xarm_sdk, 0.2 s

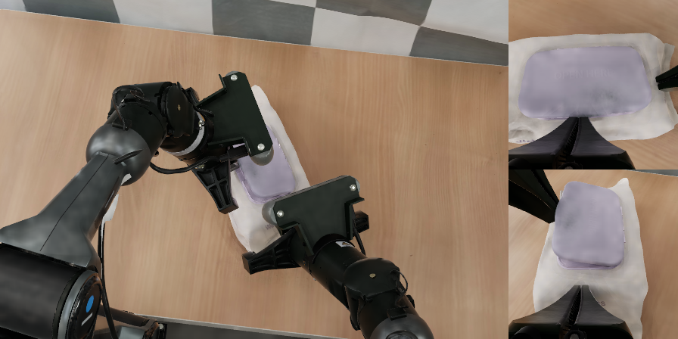R 184 -23 69, 56 50 -67, 52 -83 -18, 0. L 244 55 92, 17 -32 -93, -89 -45 -1, 0. Camera -123 -28 956, 39 5 -92, 14 -99 0
right.set_servo_cartesian([184.3, -22.5, 68.9, -164.6, -46.2, 20.7])
right.set_gripper_position(0)
left.set_servo_cartesian([244.4, 54.8, 92.1, -179.7, -21.4, -63.1])
left.set_gripper_position(0)

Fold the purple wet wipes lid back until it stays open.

right.set_servo_cartesian([174.8, -30.3, 52.5, -165.6, -43.6, 21.0])
left.set_servo_cartesian([252.6, 41.5, 113.5, -180.7, -25.0, -62.9])
